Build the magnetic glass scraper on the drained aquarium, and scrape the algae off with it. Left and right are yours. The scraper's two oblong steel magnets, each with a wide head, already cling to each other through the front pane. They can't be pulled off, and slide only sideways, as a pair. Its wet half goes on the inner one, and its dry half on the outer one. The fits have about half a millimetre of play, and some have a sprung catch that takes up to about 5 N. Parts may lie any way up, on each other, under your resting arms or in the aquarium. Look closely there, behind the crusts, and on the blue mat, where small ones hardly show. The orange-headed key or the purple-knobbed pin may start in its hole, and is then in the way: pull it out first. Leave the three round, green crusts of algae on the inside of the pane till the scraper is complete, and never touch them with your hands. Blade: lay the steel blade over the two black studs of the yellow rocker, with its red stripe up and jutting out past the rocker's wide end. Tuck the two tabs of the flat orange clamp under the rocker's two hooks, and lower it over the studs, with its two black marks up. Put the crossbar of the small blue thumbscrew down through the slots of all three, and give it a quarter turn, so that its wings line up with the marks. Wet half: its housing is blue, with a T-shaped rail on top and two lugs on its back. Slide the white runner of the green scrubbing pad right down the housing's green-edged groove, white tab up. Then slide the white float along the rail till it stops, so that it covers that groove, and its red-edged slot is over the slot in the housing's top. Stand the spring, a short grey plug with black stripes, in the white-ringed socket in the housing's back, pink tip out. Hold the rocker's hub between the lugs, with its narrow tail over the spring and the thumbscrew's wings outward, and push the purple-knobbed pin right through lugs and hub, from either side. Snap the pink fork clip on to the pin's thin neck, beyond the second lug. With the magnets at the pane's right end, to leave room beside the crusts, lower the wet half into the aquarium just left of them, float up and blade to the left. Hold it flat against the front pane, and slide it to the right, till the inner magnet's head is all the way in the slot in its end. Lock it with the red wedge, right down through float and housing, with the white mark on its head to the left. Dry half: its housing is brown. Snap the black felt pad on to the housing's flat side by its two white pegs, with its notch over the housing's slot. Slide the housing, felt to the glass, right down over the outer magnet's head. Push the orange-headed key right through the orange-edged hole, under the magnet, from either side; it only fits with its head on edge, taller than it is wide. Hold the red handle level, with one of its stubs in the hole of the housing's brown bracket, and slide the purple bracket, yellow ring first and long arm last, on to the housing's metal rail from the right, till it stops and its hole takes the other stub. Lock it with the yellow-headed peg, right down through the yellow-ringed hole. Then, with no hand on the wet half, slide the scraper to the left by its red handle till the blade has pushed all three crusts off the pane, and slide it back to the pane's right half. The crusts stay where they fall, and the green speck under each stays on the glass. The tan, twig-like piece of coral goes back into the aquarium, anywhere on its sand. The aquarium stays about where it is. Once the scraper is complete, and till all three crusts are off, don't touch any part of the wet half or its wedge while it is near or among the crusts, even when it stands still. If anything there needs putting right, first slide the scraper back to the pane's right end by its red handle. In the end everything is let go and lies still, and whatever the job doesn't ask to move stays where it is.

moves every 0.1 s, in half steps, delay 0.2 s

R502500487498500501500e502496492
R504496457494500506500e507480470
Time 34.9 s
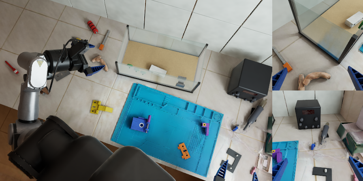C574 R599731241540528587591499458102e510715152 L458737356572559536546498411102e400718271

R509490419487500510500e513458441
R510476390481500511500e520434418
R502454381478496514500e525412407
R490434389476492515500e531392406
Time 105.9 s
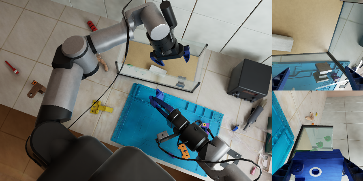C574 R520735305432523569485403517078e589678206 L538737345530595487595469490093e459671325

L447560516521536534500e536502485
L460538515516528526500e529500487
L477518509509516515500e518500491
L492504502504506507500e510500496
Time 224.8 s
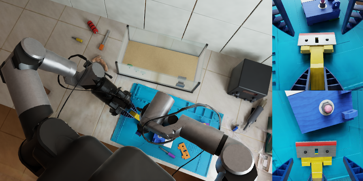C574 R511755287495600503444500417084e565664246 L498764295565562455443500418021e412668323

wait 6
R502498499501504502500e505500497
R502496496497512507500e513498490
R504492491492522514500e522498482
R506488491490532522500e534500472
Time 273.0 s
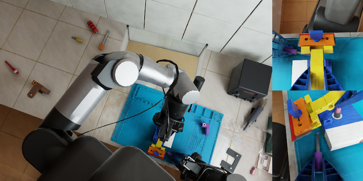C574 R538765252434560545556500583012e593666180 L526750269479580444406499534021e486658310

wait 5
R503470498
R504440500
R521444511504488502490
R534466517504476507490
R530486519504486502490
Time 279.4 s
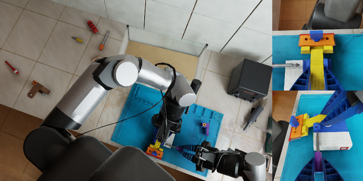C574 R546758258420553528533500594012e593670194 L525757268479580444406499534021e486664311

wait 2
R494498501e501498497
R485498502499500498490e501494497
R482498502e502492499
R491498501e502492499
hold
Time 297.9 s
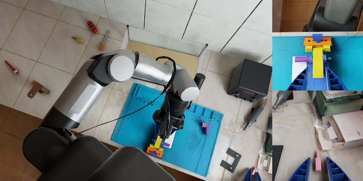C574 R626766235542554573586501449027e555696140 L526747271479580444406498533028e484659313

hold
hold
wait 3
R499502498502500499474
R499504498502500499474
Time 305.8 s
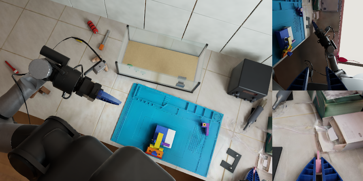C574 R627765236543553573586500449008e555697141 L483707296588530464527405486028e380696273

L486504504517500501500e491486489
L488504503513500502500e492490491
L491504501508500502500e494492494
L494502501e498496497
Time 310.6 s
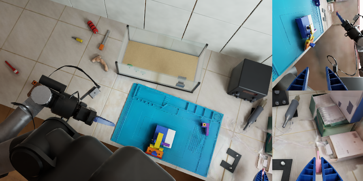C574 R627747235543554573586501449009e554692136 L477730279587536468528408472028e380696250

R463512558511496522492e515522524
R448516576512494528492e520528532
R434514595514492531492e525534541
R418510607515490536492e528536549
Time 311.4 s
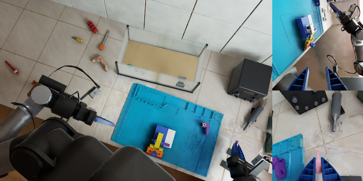C574 R599751269510553584579547461009e563702152 L477730279587536468528408472028e380696250

R335470617499468545492e541522597
R322462604497464542492e540512604
R315460585490460537492e539502610
R311462559482456532492e536492616
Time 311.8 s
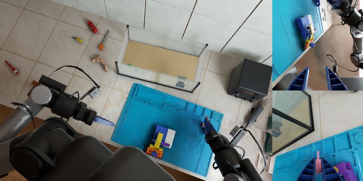C574 R565746293474550582566572477009e571706171 L477730279587536468528408472028e380696250

R316460537478456525492e533482618
R326468510473456517492e527470617
R341478485467454508492e523460617
R363488464464456499492e516450614
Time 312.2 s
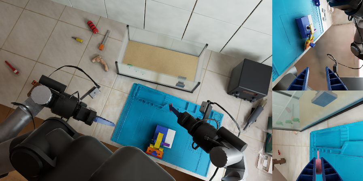C574 R527739300441554560555581482009e577703193 L477730279587536468528408472028e380696250

R390498450460460489492e510440609
R417508438461464482492e503434604
R445514433461470475492e496430594
R473518430461474467492e491426585
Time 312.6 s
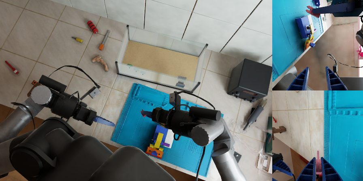C574 R503738289431569523565572475009e579692215 L477730279587536468528408472028e380696250

R497518434465478463492e486424577
R517518440469484460492e482424567
R533514447470488459492e479426557
R546510456475492459492e476430550
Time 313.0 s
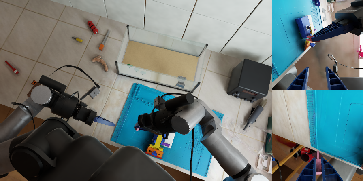C574 R501742275449586492583546469009e577677230 L477730279587536468528408472028e380696250

R551504464480496460492e477436540
R552500470484498463492e478444532
R547496478487498468492e478452525
R540494485491500473492e480462521
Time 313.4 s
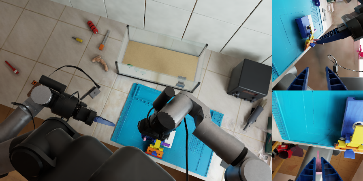C574 R511743266475594476593516466009e573665239 L477730279587536468528408472028e380696250

R530496491493500481492e485474514
R517498494495500489492e491484508
R508498498e495492503
hold
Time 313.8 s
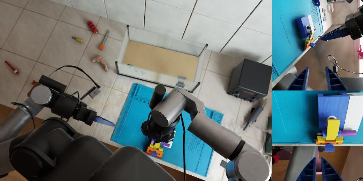C574 R517742264488595471594501465009e571659242 L477730279587536468528408472028e380696250

hold
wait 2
R501516502e498508501
R501542506e495524503
R501548506e493528504
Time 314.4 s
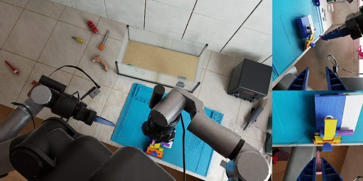C574 R518743264489595471594500466009e570659242 L477730279587536468528408472028e380696250

R500526500e498516501
R500508500
hold
hold
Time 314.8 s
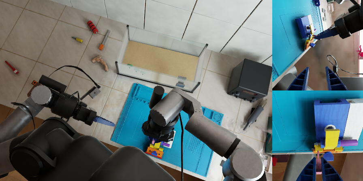C574 R518749265489595471594500465009e569662243 L477730279587536468528408472028e380696250

hold
R500506500502498499492e500500500
R504516502504496495492e497500502
R504518500504496495492e495500503
R502508499e498500501
hold
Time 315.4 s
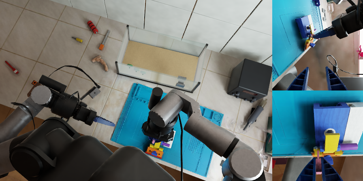C574 R518751265492596473594499467009e569662243 L477730279587536468528408472028e380696250

hold
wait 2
R500504500
R501508502
R499510503
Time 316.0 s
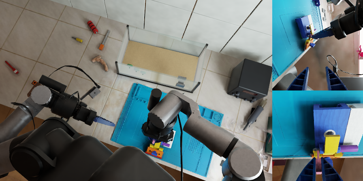C574 R519752265492596473595498467009e569662243 L477730279587536468528408472028e380696250

R499510503
R501510502
R501510502
R501512502
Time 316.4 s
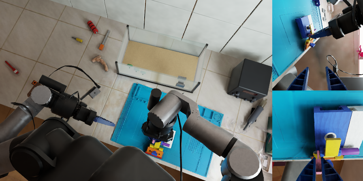C574 R519753266492596473595499468009e568663244 L477730279587536468528408472028e380696250

R499512503
R501508502
hold
hold
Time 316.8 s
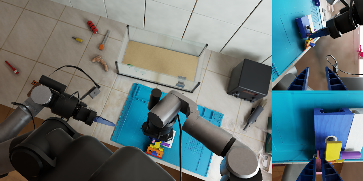C574 R519754266492596473595499468009e568664244 L477730279587536468528408472028e380696250

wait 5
R500502500
R500500500
R500500500500500500514
R500500500500500500508
R500500500500500500505
hold
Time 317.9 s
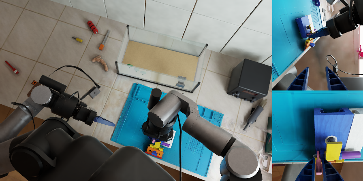C574 R519754266492596473595499467018e568664244 L477730279587536468528408472028e380696250

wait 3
R499460498
R498420497
R500442504503500501536
R500484504502500499536
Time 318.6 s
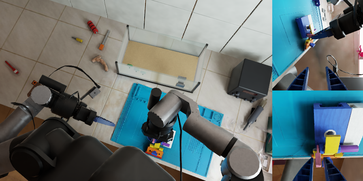C574 R518747265492596472594498467017e568662244 L477730279587536468528408472028e380696250

R500500500500500500522
R500500500500500500505
hold
hold
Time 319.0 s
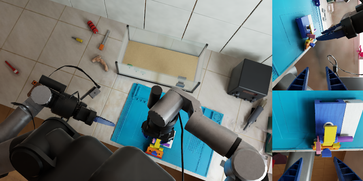C574 R518745265492596473595499467052e569658243 L477730279587536468528408472028e380696250

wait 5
R507504512506500499500e502498499
R525510548519502493500e504492495
R547514593535502488500e507484493
R568506630550502486500e512476488
R582490649558500483500e516472483
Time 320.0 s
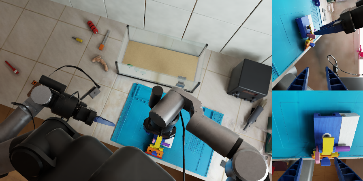C574 R523747276496599487594499467052e570657242 L477730279587536468528408472028e380696250

R584470653558496481500e514472484
R579454644557492482500e512474485
R566446624551490483500e511474484
R550450589538490486500e509480488
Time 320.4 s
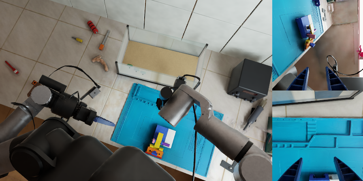C574 R540741309509595531595501470052e572652240 L477730279587536468528408472028e380696250

R526466550521492492500e505488492
R510488517508498498500e501496497
R502498503
hold
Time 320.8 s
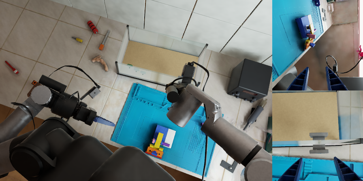C574 R547734321513587548597500474052e574649238 L477730279587536468528408472028e380696250

hold
hold
R504516510e495510508
R513546525e489532516
R515558524e487540517
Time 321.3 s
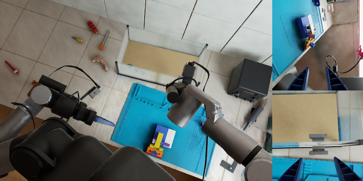C574 R547735322513586549597500474052e574650238 L477730279587536468528408472028e380696250

R508538509e492524510
R501512502
hold
hold
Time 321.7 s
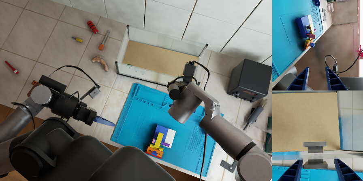C574 R549742325513586549597500474052e572654240 L477730279587536468528408472028e380696250

hold
R502502499
R506502499
R511502495
R511500495
R510500496
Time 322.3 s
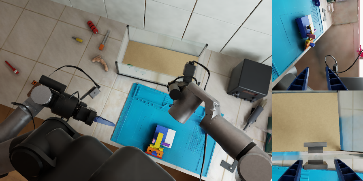C574 R550742325513586549597500474052e573654240 L477730279587536468528408472028e380696250

R511502495
R516502495
R516502495
R516502495
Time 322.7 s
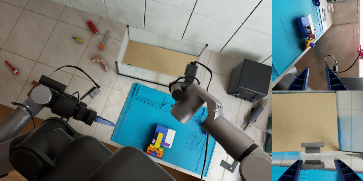C574 R551742325512586549597501475053e574654239 L477730279587536468528408472028e380696250

R517502494
R519502493
R516502495
R510502496
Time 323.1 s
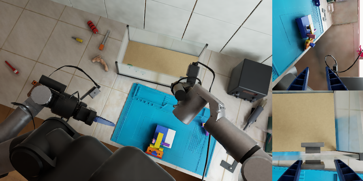C574 R553742324512586549597501475053e575654238 L477730279587536468528408472028e380696250

R508502498
R508502498
R508502498
R507502496
R507502496
R505502497
R505502497
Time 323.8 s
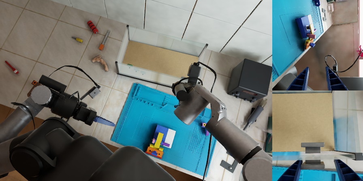C574 R554742324512586549597501475053e575654237 L477730279587536468528408472028e380696250

R505502497
R505502497
R505502497
R505502497
R503502498
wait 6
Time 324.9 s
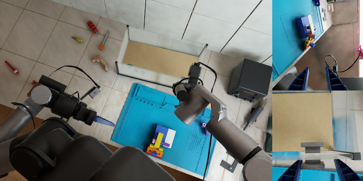C574 R554742324513586549597500475053e575653237 L477730279587536468528408472028e380696250

hold
R495466491
R490430483
R487400494502498499540
R487392501503498501540
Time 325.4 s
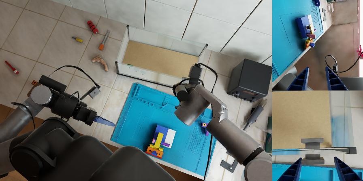C574 R555737321514587547596499473053e576650236 L477730279587536468528408472028e380696250

R490430506505498501535
R492472510504498500516
R490496504501496502506
R490496504
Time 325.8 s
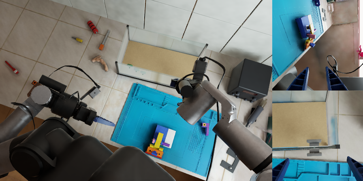C574 R554724321514587548596499473101e576643233 L477730279587536468528408472028e380696250

R491496505
R490496504
R490496504
R491496505
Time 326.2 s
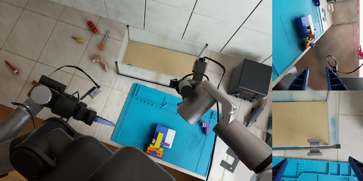C574 R554724321513587548597499474102e576643233 L477730279587536468528408472028e380696250

R491496505
R490496504
R490496504
R490496504
R490496504
R490496504
R490496504
R493496504
R497496502
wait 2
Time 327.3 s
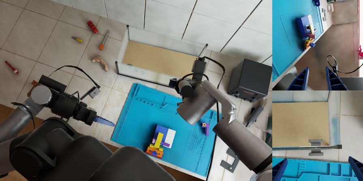C574 R553724321513587548597500475102e577644233 L477730279587536468528408472028e380696250

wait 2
R485522476492502502500e499508503
R452576410470508512500e503532505
R414622330446510519500e509560506
R397624286435508521500e511574503
R406590297442504517500e509570499
R440550363461500510500e505550497
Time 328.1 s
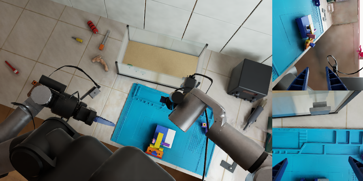C574 R539743291505598517594501467102e578651234 L477730279587536468528408472028e380696250

R473518444484498505500e502522499
R494504490
hold
hold
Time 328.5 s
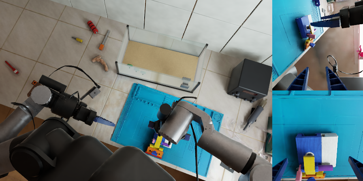C574 R532749274501600500594499467102e578660234 L477730279587536468528408472028e380696250

hold
R501532502e498518501
R501588502501502502500e495552503
R498604492e492560502
R499558487e494534501
R498514497
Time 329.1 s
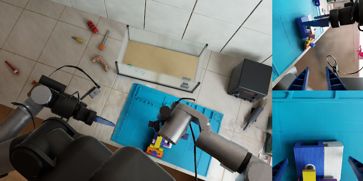C574 R532762274500600501594501467102e578664234 L477730279587536468528408472028e380696250

hold
hold
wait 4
R500500500500500500460
R500500500500500500460
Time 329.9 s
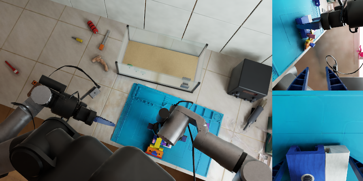C574 R532764274500600501594500466102e577667234 L477730279587536468528408472028e380696250

R500500500500500500460
R502500499500500500460
R502500499500500500460
R500500500500500500460
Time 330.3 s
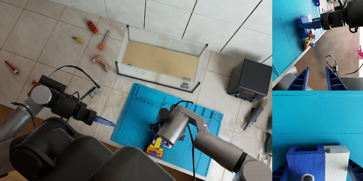C574 R532764274500600501594501466086e577667234 L477730279587536468528408472028e380696250

R500460500
R502420499
R502440508
R501480506
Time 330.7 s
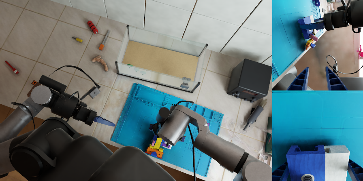C574 R531756273499600499594500466086e578665234 L477730279587536468528408472028e380696250

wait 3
R503500501e502498499
R505500501500510500490e500498500
R508498502497522499490e500496500
R512498504495532499490e498496504
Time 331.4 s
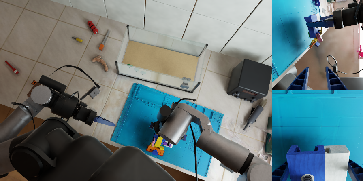C574 R532754274499600500593501464086e578662234 L477730279587536468528408472028e380696250

R514496508495540499490e498494504
R513496511493546500490e496492505
R516494511493554500490e496492505
R518494515492560498490e494490506
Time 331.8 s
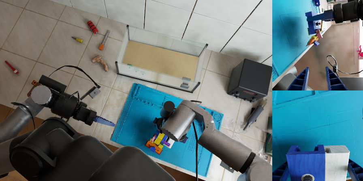C574 R534753274499600496579498438086e578660234 L477730279587536468528408472028e380696250

R517492516492564498490e495490508
R517488520491568496490e494490509
R514486519490570499490e493488507
R516486523492572498490e494488506
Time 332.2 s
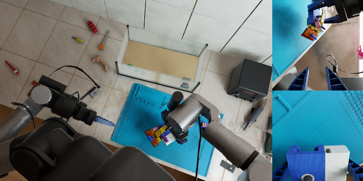C574 R537752277497599489540492409086e577658235 L477730279587536468528408472028e380696250

R517484525491574496490e494488506
R513482525491574496490e493488507
R511480526492570498490e494488506
R511480529491568501490e494488506
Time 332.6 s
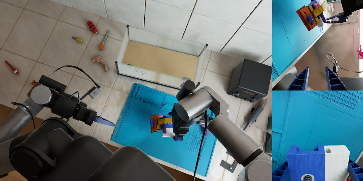C574 R540748281491599485485484402086e576656236 L477730279587536468528408472028e380696250

R511480529491566501490e494488506
R511480529492560498490e494490506
R508480528493554500490e494490506
R506480525494548501490e495490503
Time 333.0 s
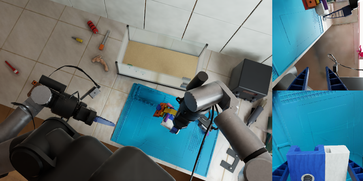C574 R542744286484597484441478423086e575654237 L477730279587536468528408472028e380696250

R506482522496542500490e497492502
R504486518496534500490e497494502
R504490514497524499490e497496502
R504494510500514500490e498498501
